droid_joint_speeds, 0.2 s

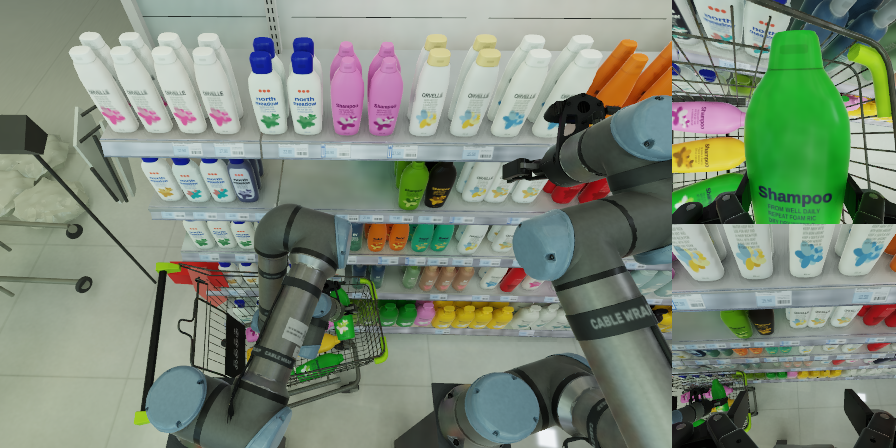R joints -72 -53 -112 -77 81 17, 376 -369 422, 49 -1 -87, -3 -100 0, 88. L joints -108 -173 -117 39 81 -29, 389 -3 -368, 26 -24 -94, 12 -95 28, 76. Camera -124 -7 1001, 55 2 -83, 3 -100 -1

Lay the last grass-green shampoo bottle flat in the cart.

[0.00, 0.00, 0.00, 0.00, 0.00, 0.00, 0.00, -0.01, -0.22, 0.37, -0.42, -0.15, -0.06, 0.58]
